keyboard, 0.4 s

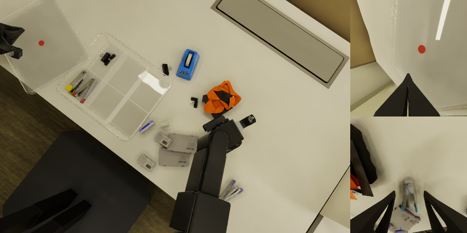R 138 804 32, 0 100 0, 48 0 -87, 60. L -515 779 386, 42 71 56, -43 70 -57, 0. Camera 832, 0 99 12, 100 0 0

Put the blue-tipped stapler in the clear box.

R> f8 z2
